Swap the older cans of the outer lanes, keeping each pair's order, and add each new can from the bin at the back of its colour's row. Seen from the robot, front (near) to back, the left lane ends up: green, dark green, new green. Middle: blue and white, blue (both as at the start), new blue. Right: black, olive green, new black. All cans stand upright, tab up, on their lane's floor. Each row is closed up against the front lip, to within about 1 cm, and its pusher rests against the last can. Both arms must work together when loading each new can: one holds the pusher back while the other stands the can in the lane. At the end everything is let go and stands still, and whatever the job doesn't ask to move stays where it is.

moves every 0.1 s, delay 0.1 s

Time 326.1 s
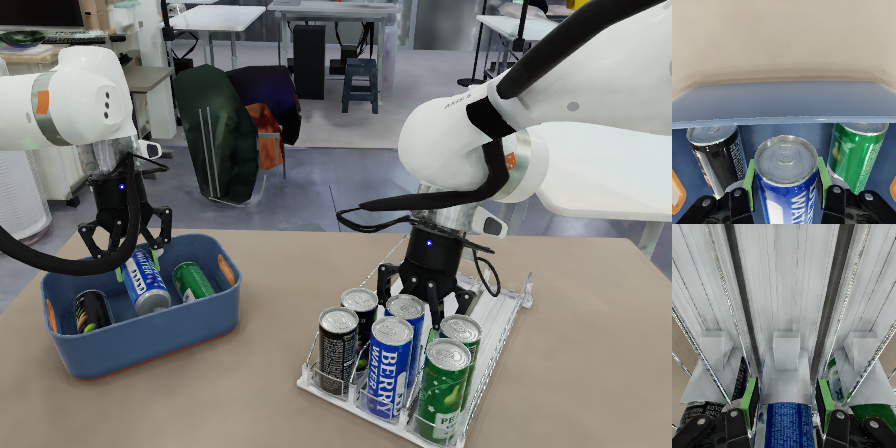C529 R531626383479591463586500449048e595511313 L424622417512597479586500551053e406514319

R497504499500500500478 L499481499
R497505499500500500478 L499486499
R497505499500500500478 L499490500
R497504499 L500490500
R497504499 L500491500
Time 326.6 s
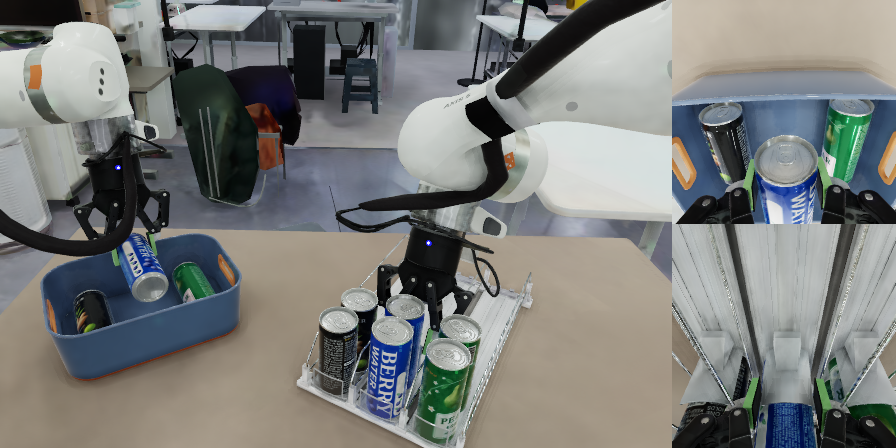C529 R531626383479591463586500449047e595511313 L424616417512597479586500551053e406513317

R497504499 L500491500
R497504499 L499491500
R497504499 L499491499
R497504499 L499495499
R497504499 L500498500
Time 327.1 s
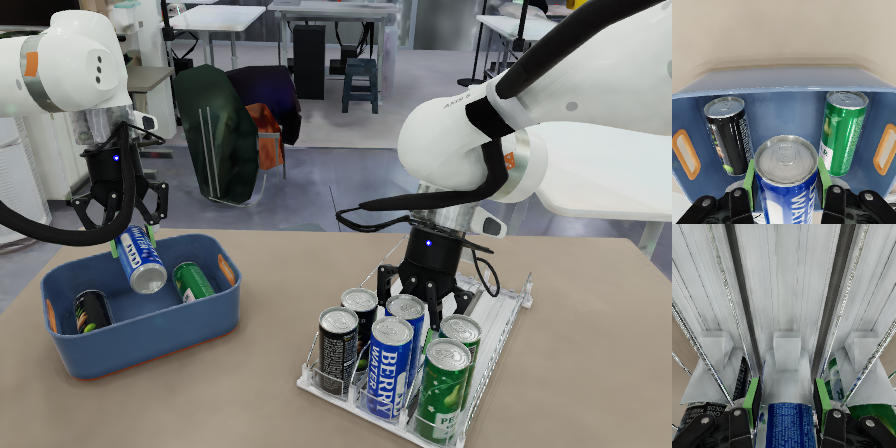C529 R531626383479591463586500449047e595511313 L424612417512597479586500551053e406513316

R497504499
R497504499
R497504499
R497504499
R497504499
R497504499
R497504499
R497504499
R498504500 L505494500503502498490
R499504502 L511489499505504497490
R503504508 L520480498509508495490
R507504514 L525477496511510495490
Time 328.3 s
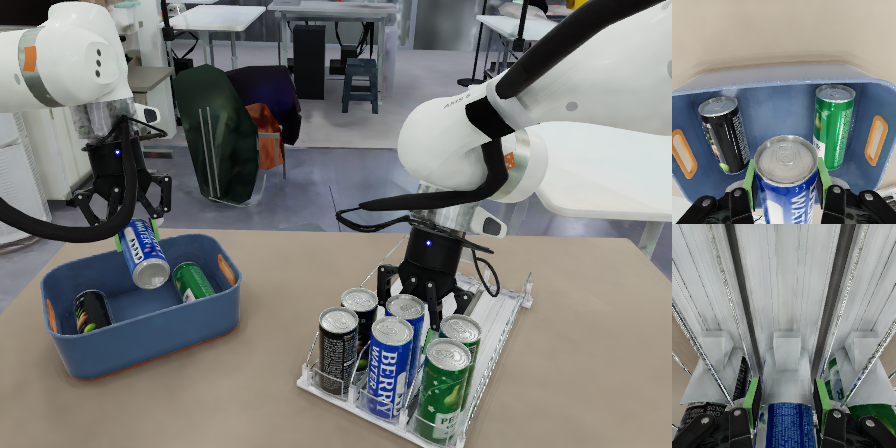C529 R531626383479590463586500449047e595512313 L427609418514598483588496546053e406512313

R509504516 L521482498509507496490
R513504523 L520483497508507495490
R517504528 L522481500510510494490
R517504528 L521482498510508495490
R516504526 L521481495509508496490
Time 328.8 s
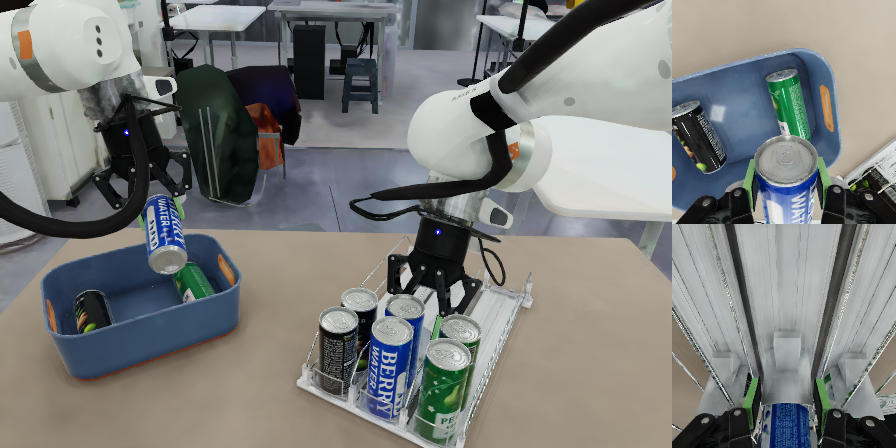C529 R536626391478590463586500449047e595513318 L439598417521598497594481530053e406508303

R515504524 L522480498510510495490
R514504522 L521481500509508495490
R514504522 L521481497509507495490
R513504521 L523481499511509494490
R512504519 L521483499510508495490
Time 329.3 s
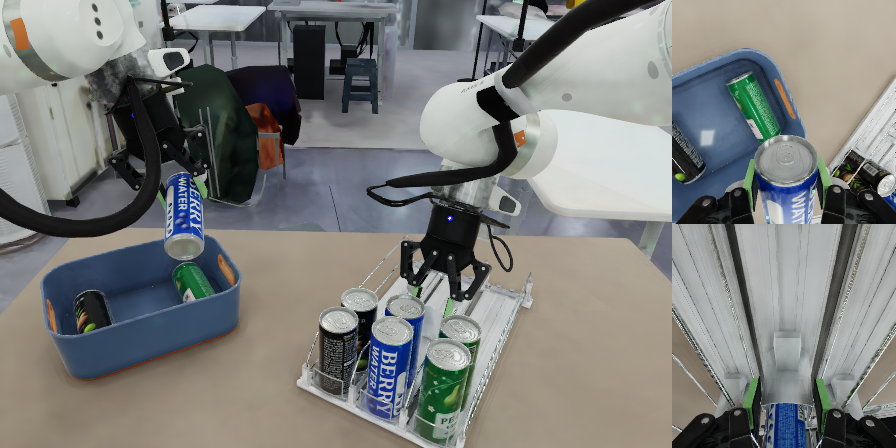C529 R542626402478590463586500449047e596517325 L452586417530595511595469508053e406507294

R512504519 L523487496509508495490
R512504518 L528491498511510494490
R511504516 L527493499509508495490
R510504515 L526497497509507496490
R510504514 L528497499510509495490
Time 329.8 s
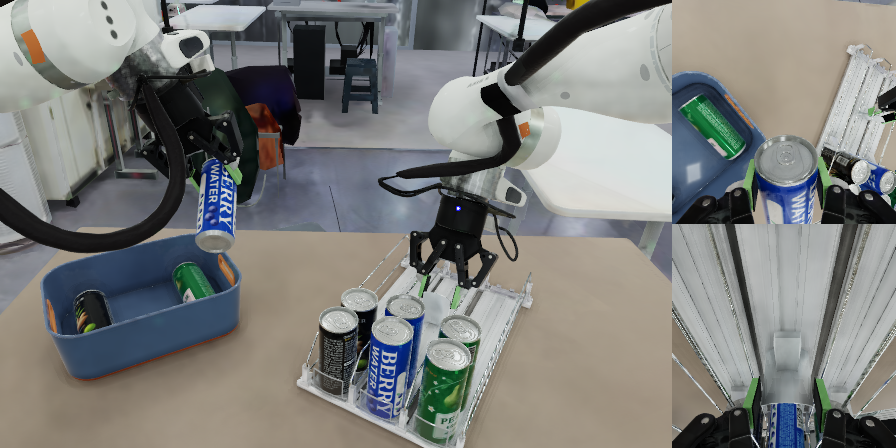C529 R546626408478590463586500449047e597519329 L463582416539590520592462490053e405506289

R509504514 L529499498509508494490
R509504514 L528500498509508495490
R509504513 L529497500511509495490
R508504511 L529498499510507495490
R508504511 L528500498509507495490
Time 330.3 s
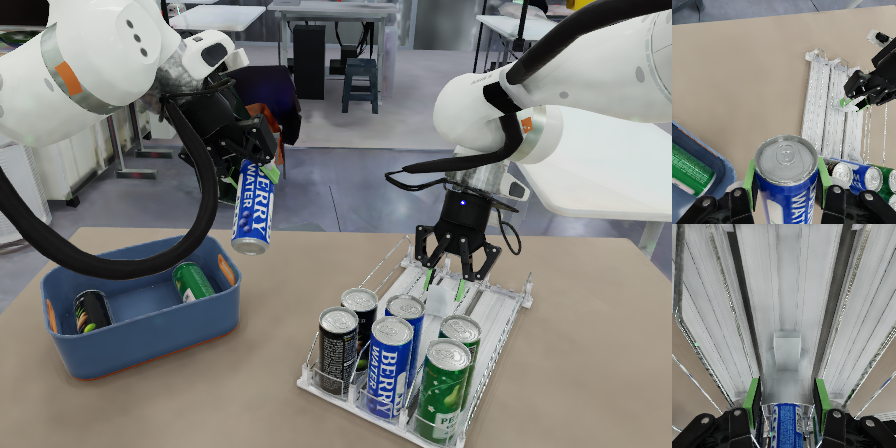C529 R549627413478590463586500449047e597522332 L479580415551582527585458468053e406506288

R508504511 L529498500511509495490
R508504511 L529498499509508495490
R508504510 L529500500509508495490
R507504509 L529498501511510494490
R507504509 L528497500510507494490
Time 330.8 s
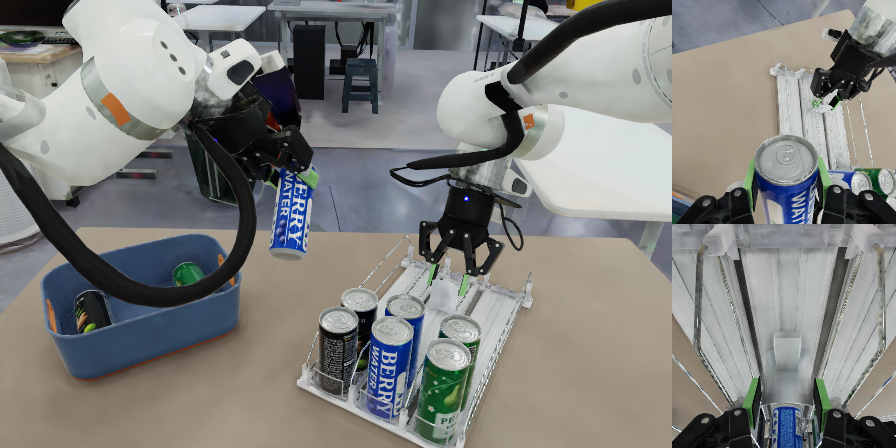C529 R551627417478590463586500449047e598523335 L494580414562572531575458448053e408506290

R507504509 L528501500509507495490
R507504509 L529500500511509495490
R506504507 L527500501509508495490
R506504508 L527502501509507495490
R506504508 L530501500511509495490
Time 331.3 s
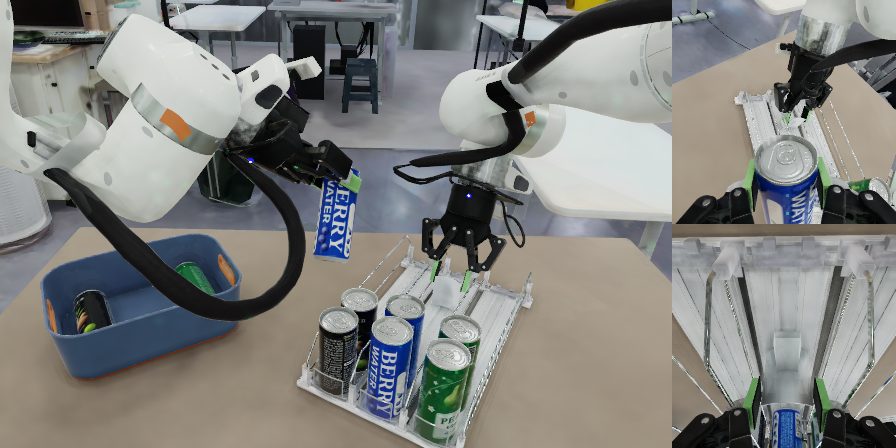C529 R552627419478590463586500449047e598525337 L509580413572561532562462431053e412507295

R506504508 L528500500509507494490
R506504507 L528503501509507495490
R506504507 L529500501511509495490
R506504507 L528500500509508495490
R507504508 L528503501509507495490
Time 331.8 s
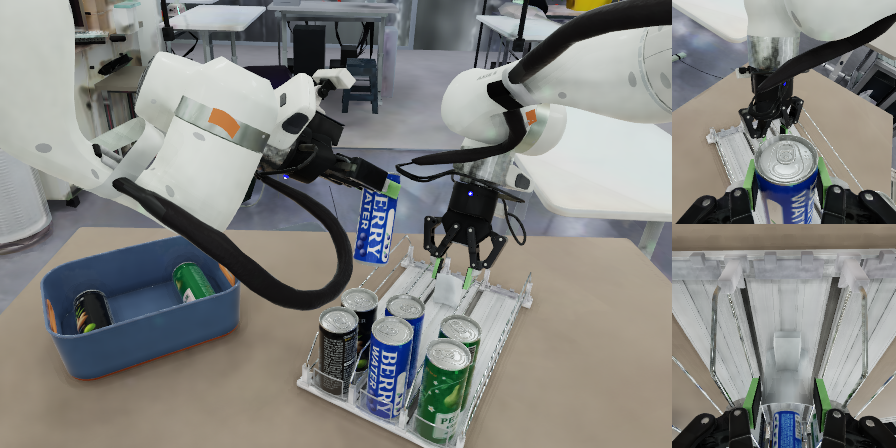C529 R553627421478590463586500449047e598526338 L525580412583549528546471416053e417509301

R507504508 L529501501511509495490
R506504508 L527501500509507495490
R506504508 L528503500509507496490
R506504508 L530501499511509495490
R506504507 L527501500508507495490
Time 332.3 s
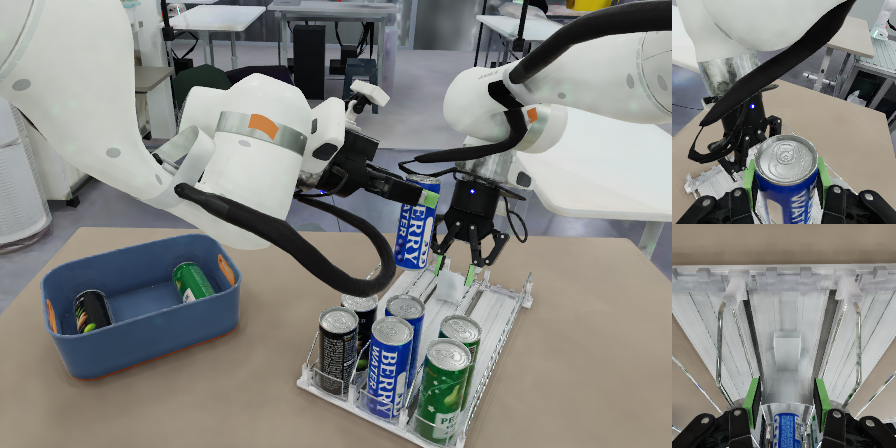C529 R555627424478590463586500449047e598527340 L542581410591536521528485405053e424513310

R507504508 L523511502509508495490
R507504508 L522514500512511494490
R506504507 L515524501510509494490
R505504505 L504530504507505496490
R504504503 L498526501504502498490
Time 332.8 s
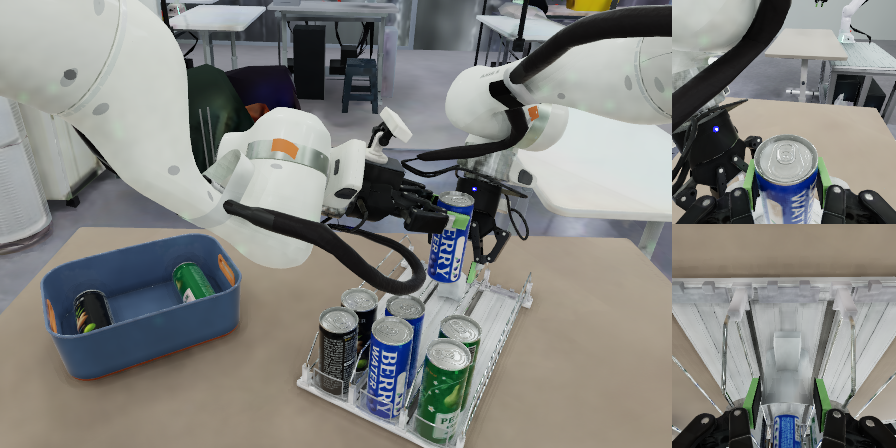C529 R556627426478590463586500449047e599528341 L551589410596526512513498401053e429519318

R504504503 L498523500
R504504503 L499522500
R504504503 L500521500
R504504503 L499518500
R504504503 L498516501
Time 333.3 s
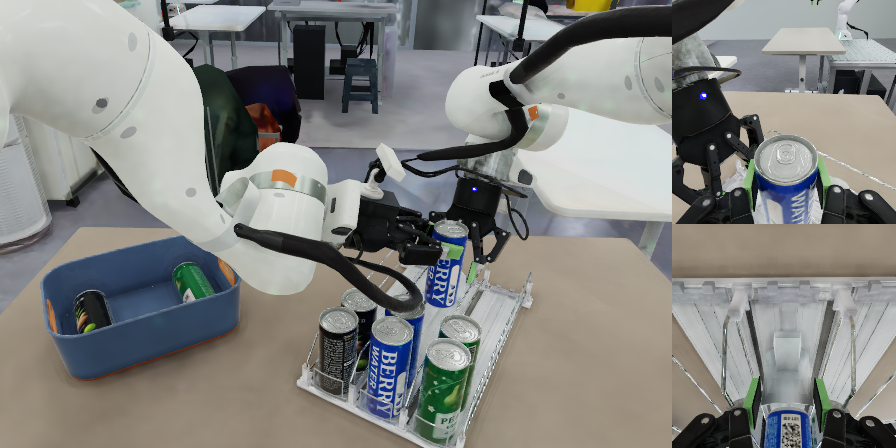C529 R556627426478590463586500449047e599528341 L551601410596525511512500401053e431522323

R504504503 L498514501
R504504503 L498513501
R504504503 L499507500
R504504503 L499505500
R504504503 L499505501
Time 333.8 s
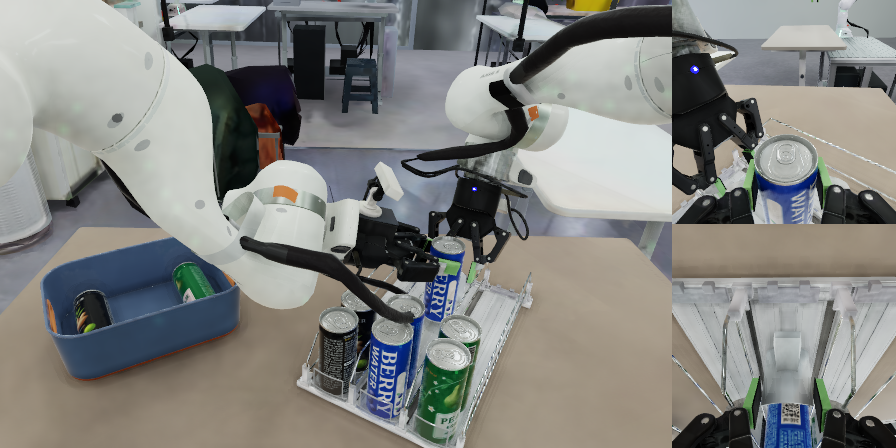C529 R556627426478590463586500449047e599528341 L551607410596525511512500401053e433524325

R504504503 L498507500
R504504503 L499508500
R504504503 L498506501
R504504503 L498505501
R504504503 L499504501
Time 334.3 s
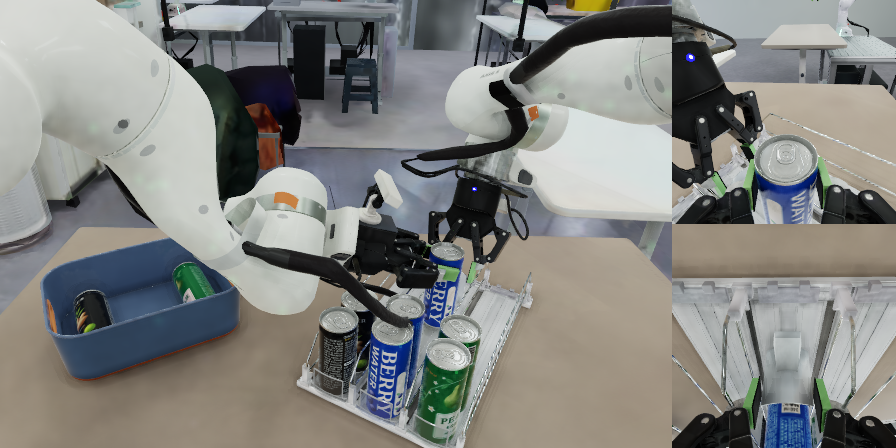C529 R556627426478590463586500449047e599528341 L551610410596525511512500401053e433525326

R504504503 L499503501
R504504503 L499503501500500499514
R504504503 L499502501500500499510
R504504503 L499501501500499500510
R504504503 L498502500
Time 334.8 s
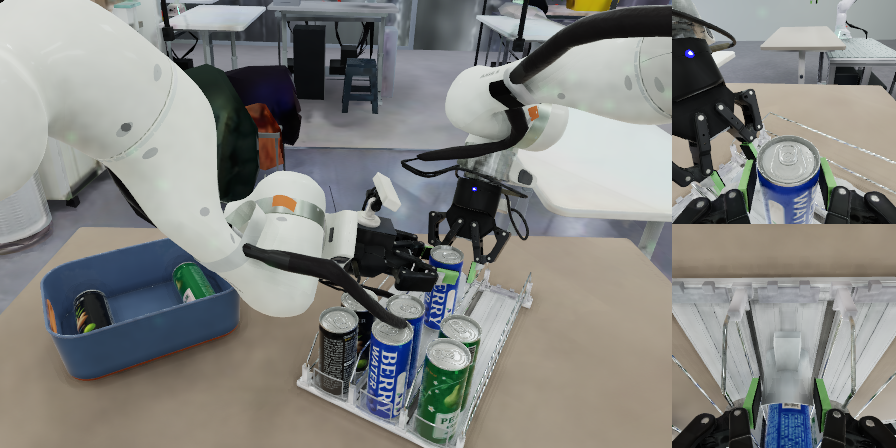C529 R556627426478590463586500449047e599528341 L551611411597524511511500401064e433526327

R504504503 L499503499
R504504503 L498501499
R504504503
R504504503
R504504503
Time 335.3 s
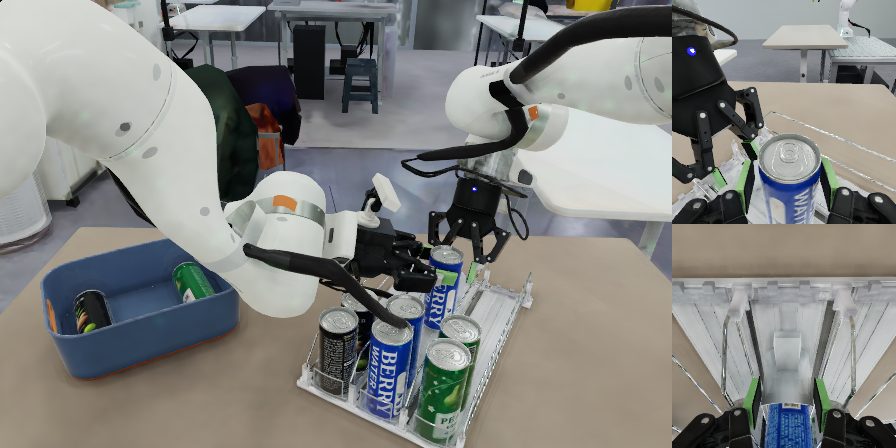C529 R556627426478590463586500449047e599528341 L550611411596524512512500401063e433525327

R504504503
R504504503
R504504503
R504504503 L497494500
R504504503 L494487500
R504504503 L489476498
R504504503 L486470497499501502500
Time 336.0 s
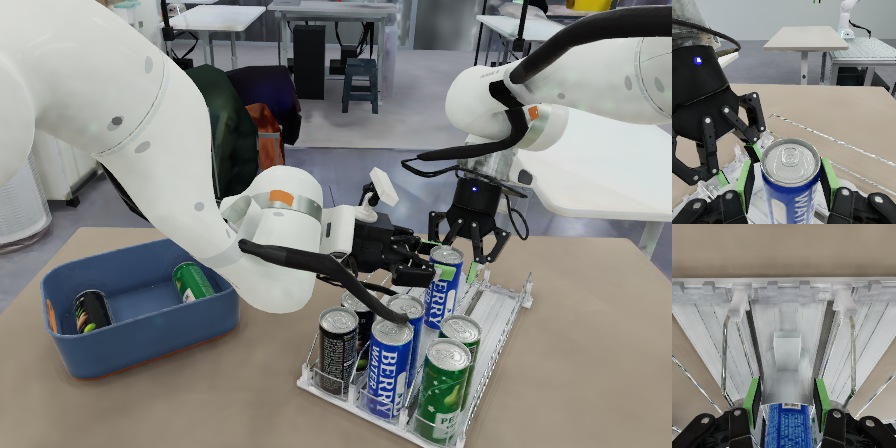C529 R556627426478590463586500449047e599528341 L549608411596524512513500401063e432524325

R504504503 L488475497
R504504503 L489475498499500507500
R504504503 L489475497498500510500
R504504503 L490471497498500510500
R500504496 L486483491498499513500
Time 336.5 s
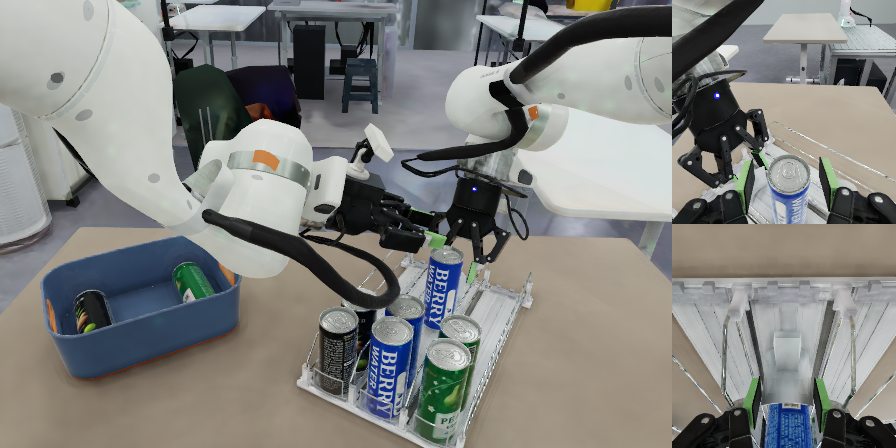C529 R556627426478590463586500449047e598528340 L543593410593534512512500401063e426517316

R495504488 L483500487496498518500
R488504476 L481501482496496520500
R483504467 L480501481496496519500
R489504478 L486507488497498512500
R494504487 L487506490497498513500
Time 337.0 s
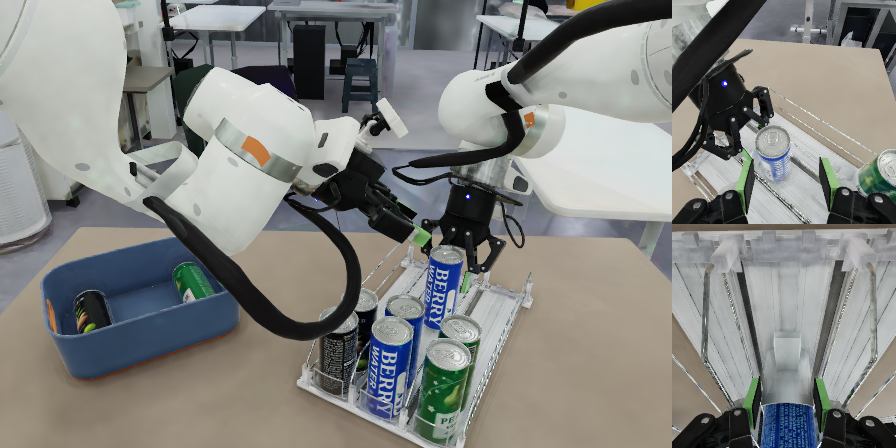C529 R550627416478591464586500449047e598523335 L534591401578561513517499402063e421511305

R498504493 L483506488497497516500
R498504493500500500514 L478506480496496520500
R499504495 L478504479496495519500
R501504498 L477508482495494518500
R499503500500500500496 L477507482496493517500
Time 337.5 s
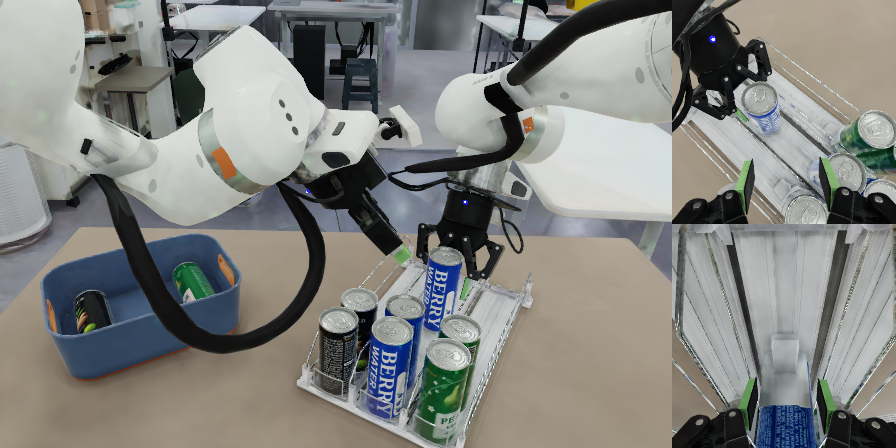C529 R550627414478591463586500449057e597522333 L526594394558580513524499403063e417509299

R501496504500500500490 L477506481496492514500
R503491506500500500490 L479505482496492511500
R507480512 L483505485497493508500
R509471516 L485505488497494508500
R507477512 L490503492498496505500
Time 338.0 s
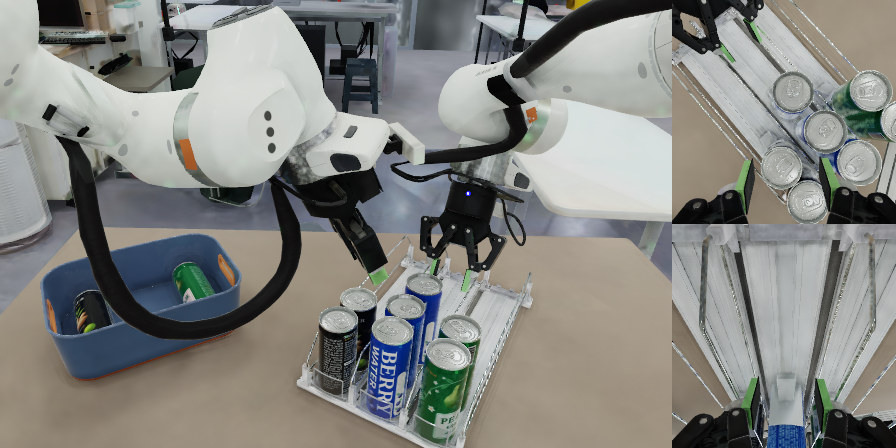C529 R551622417478591464586500449049e598522333 L516597385539591514536499407063e413507293

R506484510499500499460 L491501493499496505500
R506489508499499499460 L490502494499496504500
R506488508500499499460 L491502493499497504500
R504493502499500500463 L492501494498497504500
R502501498499500499471 L490503494498496505500
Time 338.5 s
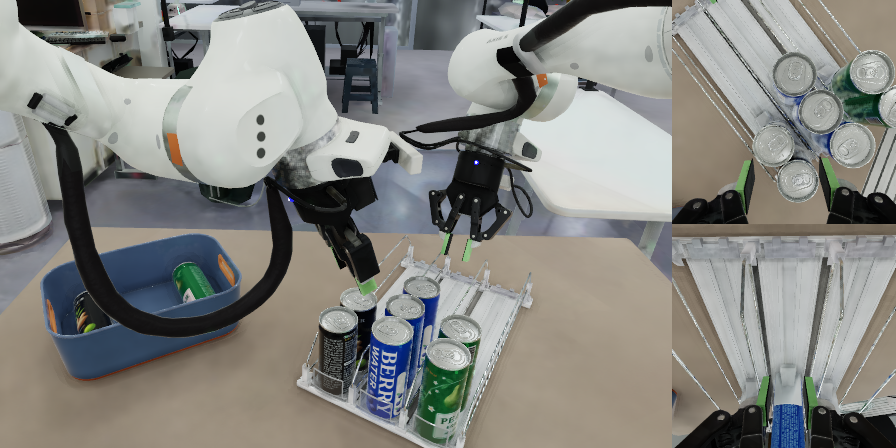C529 R554613422478591464586501449025e598523335 L512598381532594513541499409063e411507290

R501502499499500500480 L494501496499497503500
R501500499500500500489 L494500496499498503500
L493502495499497503500
L494502496499498503500
L495501496500498502500
